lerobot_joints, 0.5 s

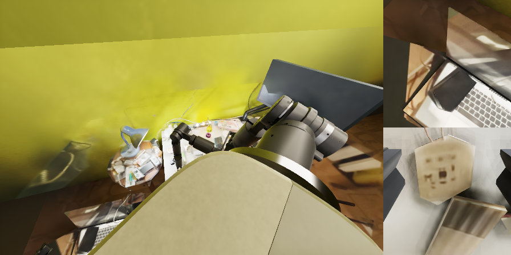R joints -76 78 76 -83 14 95 -41, 440 -308 26, 0 0 -100, 80 -60 0, 56. L joints -80 -90 105 -99 19 44 -22, 596 409 98, 74 1 -68, 1 -100 0, 78. Torso joints 155. Base. Head -49 46. Camera 98 -46 876, 46 -52 -72, -75 -67 0
{"right_j1.pos": -75.9, "right_j2.pos": 78.3, "right_j3.pos": 75.7, "right_j4.pos": -83.4, "right_j5.pos": 14.4, "right_j6.pos": 94.6, "right_j7.pos": -40.6, "right_grip.pos": 72, "left_j1.pos": -79.7, "left_j2.pos": -90.1, "left_j3.pos": 105.2, "left_j4.pos": -99.5, "left_j5.pos": 19.4, "left_j6.pos": 44.3, "left_j7.pos": -22.4, "left_grip.pos": 100, "t1.pos": 155.0, "forward.pos": 0.0, "left.pos": 0.0, "turn_left.pos": 0.0, "pan.pos": -48.8, "tilt.pos": 45.8}

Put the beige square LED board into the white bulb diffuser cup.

{"right_j1.pos": -76.4, "right_j2.pos": 78.4, "right_j3.pos": 75.6, "right_j4.pos": -83.4, "right_j5.pos": 14.3, "right_j6.pos": 94.2, "right_j7.pos": -40.7, "right_grip.pos": 74, "left_j1.pos": -79.7, "left_j2.pos": -90.1, "left_j3.pos": 105.2, "left_j4.pos": -99.5, "left_j5.pos": 19.4, "left_j6.pos": 44.3, "left_j7.pos": -22.4, "left_grip.pos": 100, "t1.pos": 155.0, "forward.pos": 0.0, "left.pos": 0.0, "turn_left.pos": 0.0, "pan.pos": -48.7, "tilt.pos": 45.8}
